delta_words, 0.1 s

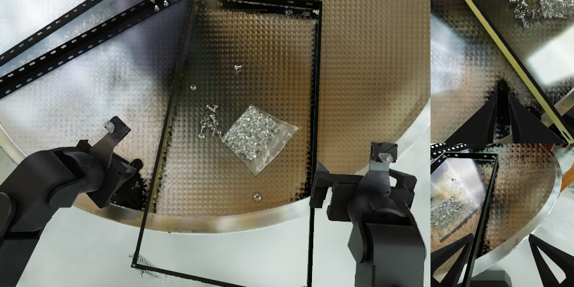R 197 556 174, 4 62 79, 100 2 -7, 99. L -193 590 195, 37 86 36, 73 -3 -69, 19. Camera 607, -5 92 38, 100 5 0

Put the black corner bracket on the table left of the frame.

R close 1 L left 11 up 43 away 17 tipaway 3 tipright 1 close 19
